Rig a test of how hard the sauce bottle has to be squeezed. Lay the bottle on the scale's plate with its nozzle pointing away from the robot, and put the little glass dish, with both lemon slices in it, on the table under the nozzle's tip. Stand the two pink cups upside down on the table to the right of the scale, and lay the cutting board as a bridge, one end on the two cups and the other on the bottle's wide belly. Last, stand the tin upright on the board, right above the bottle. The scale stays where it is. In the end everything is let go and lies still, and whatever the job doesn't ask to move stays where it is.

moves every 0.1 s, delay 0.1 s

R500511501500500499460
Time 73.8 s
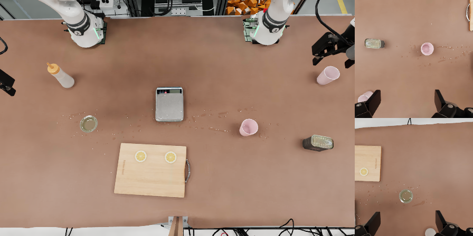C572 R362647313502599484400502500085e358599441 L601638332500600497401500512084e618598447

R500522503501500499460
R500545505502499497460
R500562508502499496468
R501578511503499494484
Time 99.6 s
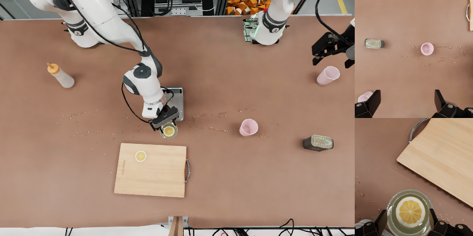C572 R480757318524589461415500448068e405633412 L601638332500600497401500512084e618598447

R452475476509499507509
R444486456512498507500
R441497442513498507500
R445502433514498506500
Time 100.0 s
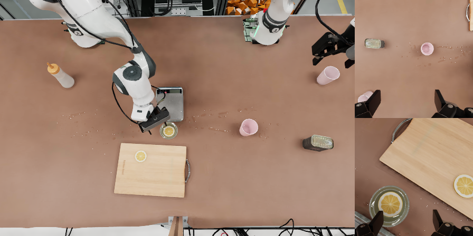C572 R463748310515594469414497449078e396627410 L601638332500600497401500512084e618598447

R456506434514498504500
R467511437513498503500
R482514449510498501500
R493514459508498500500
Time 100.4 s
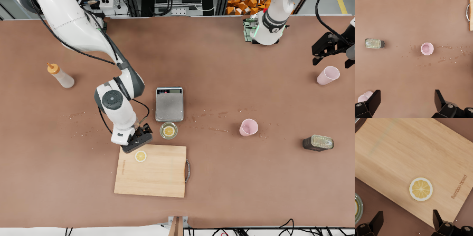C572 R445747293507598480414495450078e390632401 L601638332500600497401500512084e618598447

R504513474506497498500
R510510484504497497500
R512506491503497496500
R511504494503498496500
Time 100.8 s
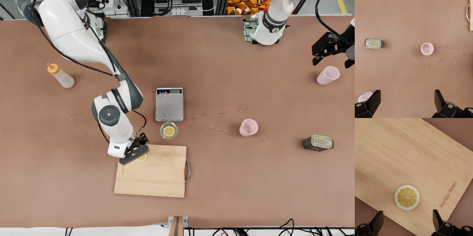C572 R444749288505598482414495449078e390639397 L601638332500600497401500512084e618598447

R509503495503498496500
R508503495503498497500
R506503494502498497500
R505502493
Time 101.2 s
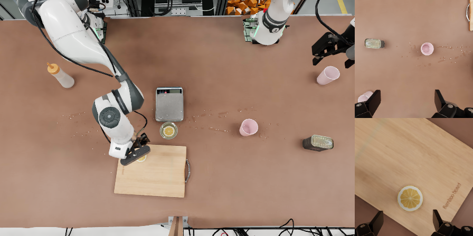C572 R445750288507599484415498448078e390640396 L601638332500600497401500512084e618598447

R503501495
R502499497
R501498500
R501498502
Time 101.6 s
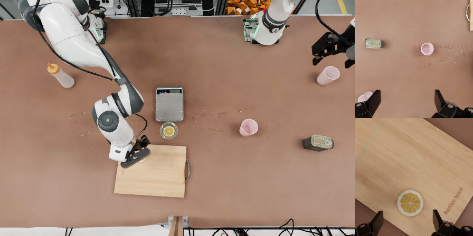C572 R446751286509598485415500448078e390642394 L601638332500600497401500512084e618598447

R500498502
R499499502
R499499502
R499499502
R499499502
R499499502
R499499502
R497508502
R496518503
R496530502
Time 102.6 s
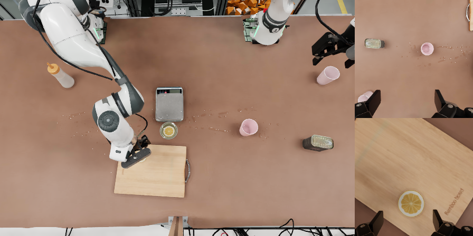C572 R446751286509598485415500447078e390643394 L601638332500600497401500512084e618598447

R497541500
R499541496
R500536493
R501527492
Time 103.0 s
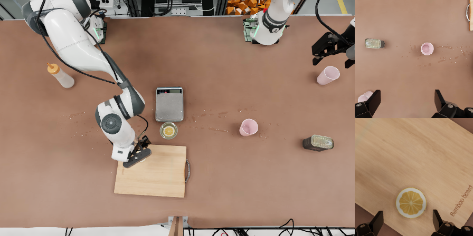C572 R446761288508599487415500448078e391646393 L601638332500600497401500512084e618598447

R502520489
R503512489
R503507489
R502504489498500500493
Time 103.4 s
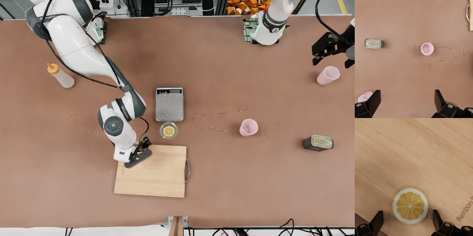C572 R446765288508599487415500448078e391649392 L601638332500600497401500512084e618598447

R502503490498500500493
R502503491498500500488
R501504493498500500495
R500503495498500500490
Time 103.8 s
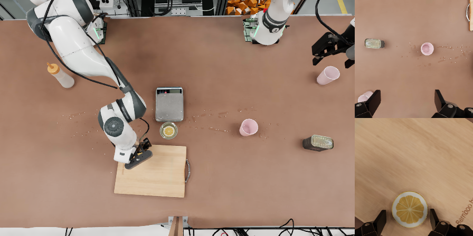C572 R446765287509599486415500448068e391650391 L601638332500600497401500512084e618598447

R500502497499500500494
R500502499499500500488
R499501502500500501494
R499501502500500501460
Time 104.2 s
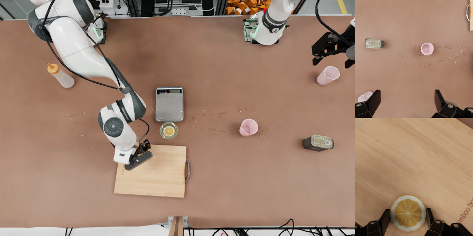C572 R446765285509598485415500448059e391651391 L601638332500600497401500512084e618598447

R499502502500500501460
R499502502500500501460
R499502502500500501460
R499502502
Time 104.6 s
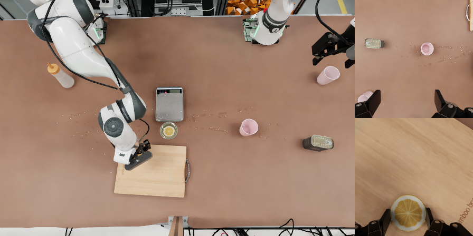C572 R446765285509598484415499448058e391651391 L601638332500600497401500512084e618598447

R499502502
R499502502
R499502502
R499502502
R499502502
R498502502
R499493502
R499484502
R506472509
R513460516
R532457534
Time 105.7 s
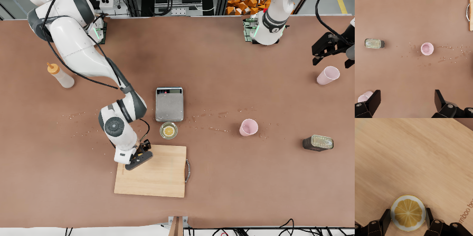C572 R447764285509598484415499447058e392650392 L601638332500600497401500512084e618598447

R545460551
R554467566
R556473574
R550477571
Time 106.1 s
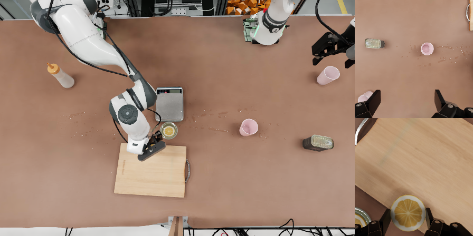C572 R467756299511598485415501447058e398644398 L601638332500600497401500512084e618598447

R543479564
R528491548
R515503534
R500512518
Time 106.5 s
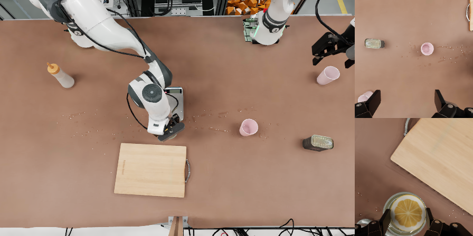C572 R481755315510599486415501447058e404641404 L601638332500600497401500512084e618598447

R492517508
R490511501
R492504499
R495497499
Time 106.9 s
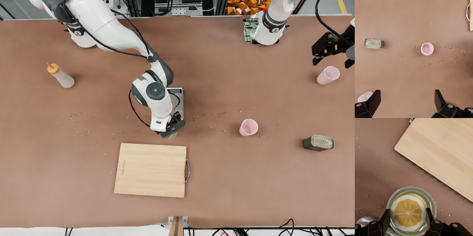C572 R481762318509599486415500447058e405642405 L601638332500600497401500512084e618598447

R497492500
R497490500
R497491501
R497491502
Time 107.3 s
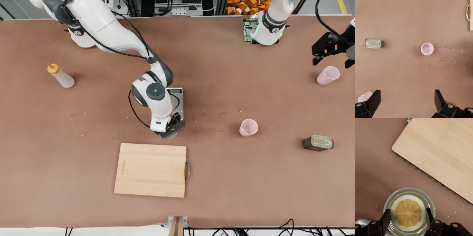C572 R481761317508598484415499448058e406642405 L601638332500600497401500512084e618598447

R497492503
R497495505
R497498505
R497500504
